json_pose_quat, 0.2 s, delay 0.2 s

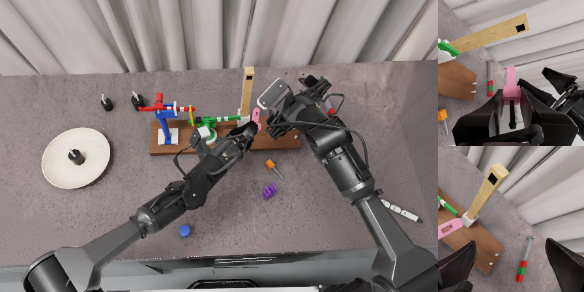R 419 -161 261, 80 8 -59, 48 -67 56, 90. L 355 -75 227, 74 -64 -20, -6 -35 93, 21. Camera 2 9 852, 45 -1 -89, -3 -100 0
{"right": {"position": [0.419, -0.161, 0.261], "rotation": [0.148, 0.810, 0.375, 0.426], "gripper": 0.090}, "left": {"position": [0.355, -0.075, 0.227], "rotation": [0.530, 0.745, 0.209, 0.346], "gripper": 0.021}}

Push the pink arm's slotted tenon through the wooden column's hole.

{"right": {"position": [0.422, -0.165, 0.273], "rotation": [0.167, 0.798, 0.375, 0.442]}, "left": {"position": [0.381, -0.073, 0.250], "rotation": [0.600, 0.638, 0.317, 0.365], "gripper": 0.000}}
